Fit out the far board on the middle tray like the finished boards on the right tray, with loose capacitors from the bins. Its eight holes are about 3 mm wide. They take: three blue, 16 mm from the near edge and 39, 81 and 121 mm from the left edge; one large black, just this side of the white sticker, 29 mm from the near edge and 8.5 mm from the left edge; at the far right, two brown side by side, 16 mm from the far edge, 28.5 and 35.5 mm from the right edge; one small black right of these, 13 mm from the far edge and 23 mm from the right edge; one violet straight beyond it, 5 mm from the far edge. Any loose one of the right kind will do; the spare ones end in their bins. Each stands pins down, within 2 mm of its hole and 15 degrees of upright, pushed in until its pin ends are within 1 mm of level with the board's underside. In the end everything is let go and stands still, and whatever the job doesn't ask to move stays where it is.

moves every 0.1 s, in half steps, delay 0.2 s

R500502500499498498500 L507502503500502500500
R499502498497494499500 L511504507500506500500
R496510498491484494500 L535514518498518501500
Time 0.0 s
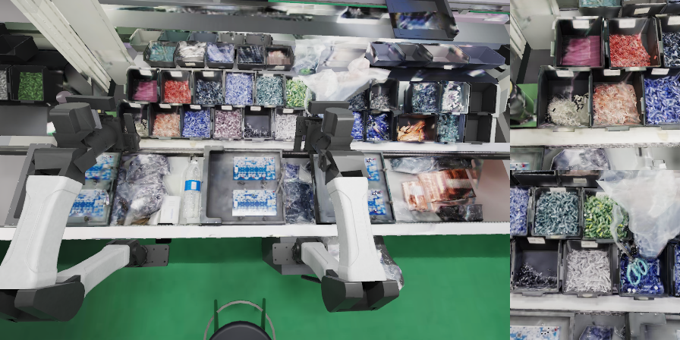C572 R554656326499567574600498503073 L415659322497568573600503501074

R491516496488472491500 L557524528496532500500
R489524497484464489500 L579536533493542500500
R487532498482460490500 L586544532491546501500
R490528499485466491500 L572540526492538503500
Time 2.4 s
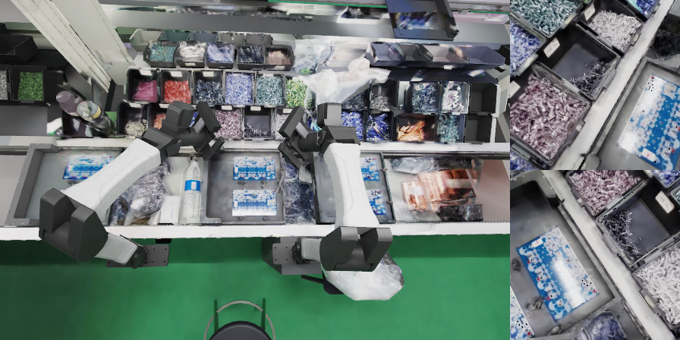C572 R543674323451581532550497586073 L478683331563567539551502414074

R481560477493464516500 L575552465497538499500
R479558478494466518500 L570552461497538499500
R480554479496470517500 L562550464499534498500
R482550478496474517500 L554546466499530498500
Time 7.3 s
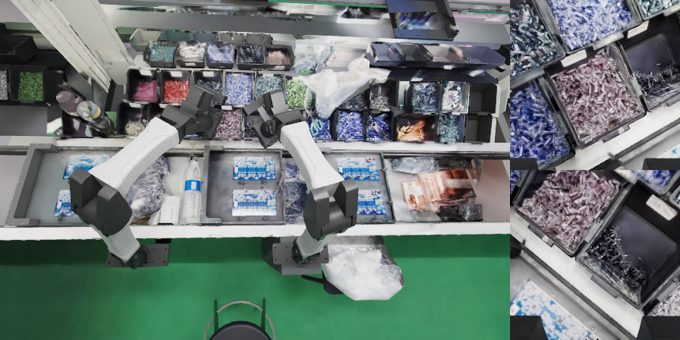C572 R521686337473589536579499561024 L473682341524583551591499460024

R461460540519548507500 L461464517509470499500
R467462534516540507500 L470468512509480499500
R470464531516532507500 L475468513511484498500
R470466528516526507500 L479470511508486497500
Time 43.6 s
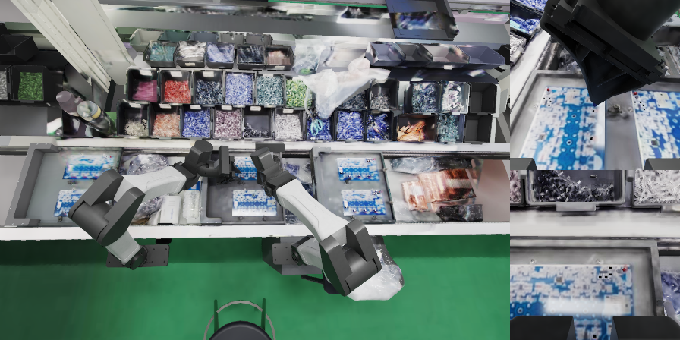C572 R525703311499582558600499502003 L500706309590543507508499400025

R501504502501498497497 L501496502
R500506500 L501496502
R500508500 L501496502
R502510499 L501496502
R502510499 L501496502
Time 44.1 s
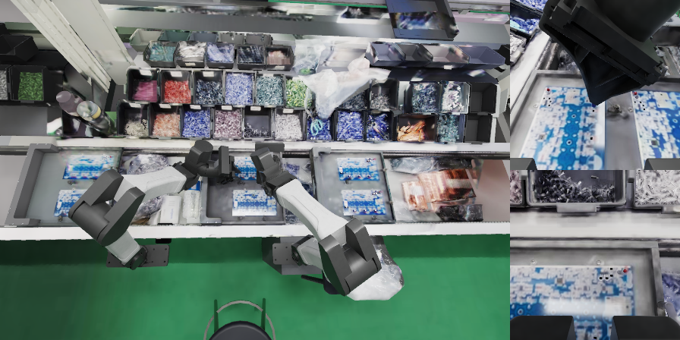C572 R524704311499581558600499502003 L500706309590543507508499400025

R502508499 L501496502
R502508499 L501496502
R500506500 L501496502
R502506499 L501496502
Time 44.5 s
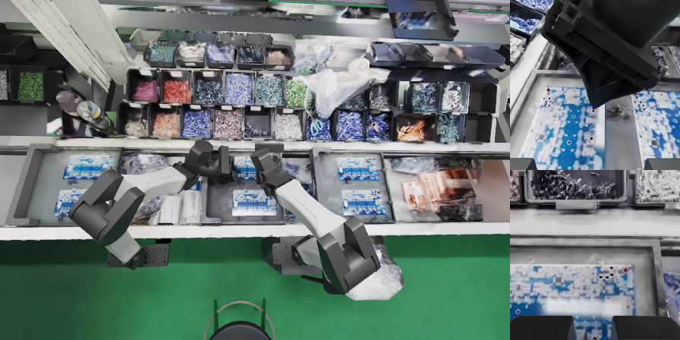C572 R524705311499581558600499502003 L500706309590543507508499400025

R502506499 L501496502
R502506499 L501496502
R502506499
R502506499
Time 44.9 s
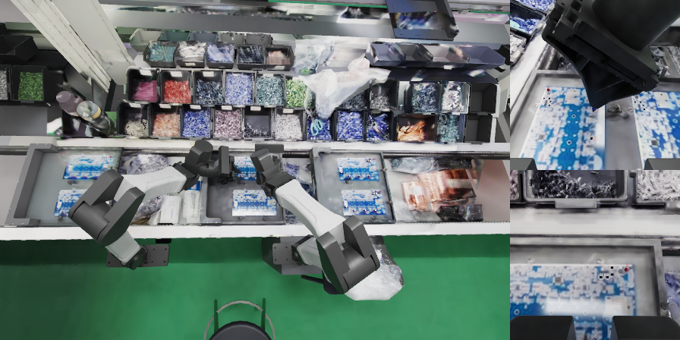C572 R524705311499581558600499502003 L500706309590543507508499400025

R502504499
R502504499498500497497
R502504499
hold
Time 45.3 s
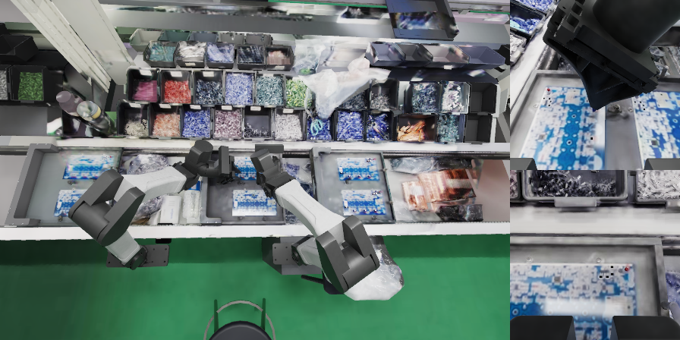C572 R525706311499581558600499502003 L500706309590543507508499400025

hold
hold
hold
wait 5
R500500500
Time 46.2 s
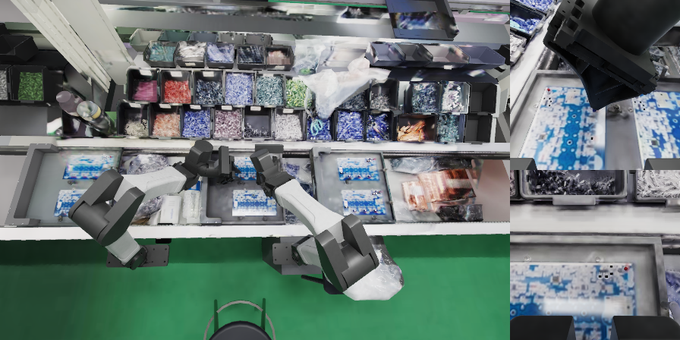C572 R525707311500582558600498502003 L500706309590543507508499400025

R498500501500500500521
R500500500500500500521
R498500501501500502517
R494494506
